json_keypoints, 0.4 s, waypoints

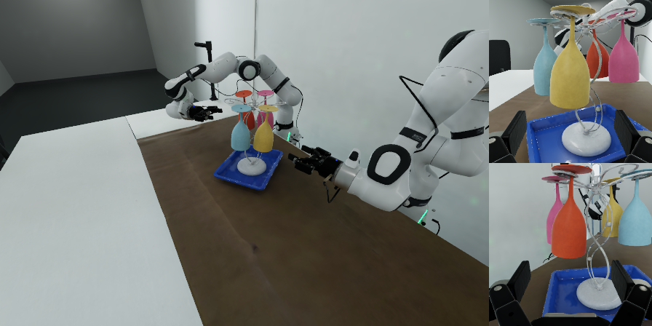R 529 -352 216, -52 84 11, 84 53 -7, 87. L 449 134 221, 23 -97 5, -97 -23 -6, 88. Camera 936 569 616, -43 -69 -58, -85 53 -1
{"right": {"points": [591.9, -453.3, 202.0, 484.0, -380.5, 219.3, 574.2, -323.6, 212.0]}, "left": {"points": [421.3, 250.3, 214.6, 396.9, 121.1, 217.3, 501.2, 146.3, 223.8]}}

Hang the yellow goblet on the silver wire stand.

{"right": {"points": [591.8, -453.3, 202.1, 483.6, -380.5, 219.4, 574.5, -323.3, 212.1]}, "left": {"points": [423.7, 248.5, 212.2, 399.1, 119.3, 215.1, 503.6, 144.4, 221.4]}}
